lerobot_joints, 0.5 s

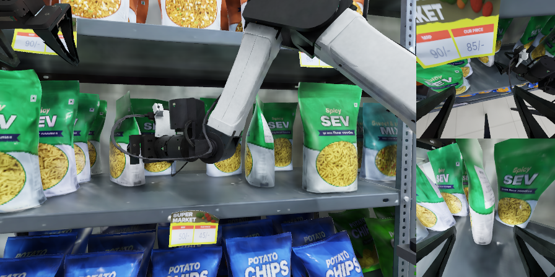R joints 53 134 68 62 19 1, 396 144 114, 82 57 -6, 57 -82 0, 98. L joints 2 30 51 -55 10 7, 198 278 277, 82 -14 -55, -18 -98 -1, 97. Camera -150 64 156, 99 -16 -3, -16 -99 0
{"right_j1.pos": 53.4, "right_j2.pos": 133.5, "right_j3.pos": 68.5, "right_j4.pos": 61.5, "right_j5.pos": 19.0, "right_j6.pos": 0.9, "right_grip.pos": 100, "left_j1.pos": 1.9, "left_j2.pos": 30.5, "left_j3.pos": 51.3, "left_j4.pos": -54.8, "left_j5.pos": 9.9, "left_j6.pos": 7.2, "left_grip.pos": 99}

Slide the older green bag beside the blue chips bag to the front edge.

{"right_j1.pos": 53.2, "right_j2.pos": 134.6, "right_j3.pos": 69.1, "right_j4.pos": 61.8, "right_j5.pos": 18.0, "right_j6.pos": 0.5, "right_grip.pos": 100, "left_j1.pos": 1.9, "left_j2.pos": 30.3, "left_j3.pos": 51.3, "left_j4.pos": -54.8, "left_j5.pos": 9.9, "left_j6.pos": 7.2, "left_grip.pos": 100}
